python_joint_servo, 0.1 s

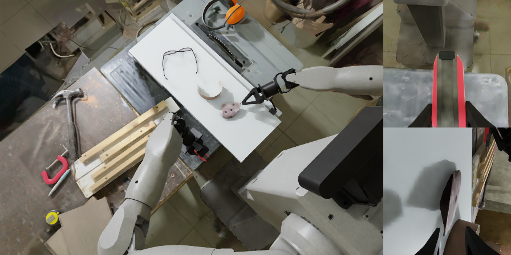R joints 17 -62 27 109 66 31 -10, 360 -190 69, 31 86 -40, 13 38 92, 22. L joints 57 42 -94 -98 0 -31 85, 344 103 53, -59 -4 -80, -7 100 0, 29. Camera 280 203 1152, 14 -13 -98, -68 -73 0
right.servo_j([0.293, -1.079, 0.474, 1.894, 1.144, 0.549, -0.182])
right.gripper.move(0.022)
left.servo_j([0.987, 0.740, -1.638, -1.713, 0.001, -0.546, 1.483])
left.gripper.move(0.029)

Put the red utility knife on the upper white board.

right.servo_j([0.339, -1.167, 0.426, 1.895, 1.103, 0.556, -0.239])
right.gripper.move(0.024)
left.servo_j([0.997, 0.774, -1.610, -1.772, 0.040, -0.436, 1.459])
left.gripper.move(0.000)
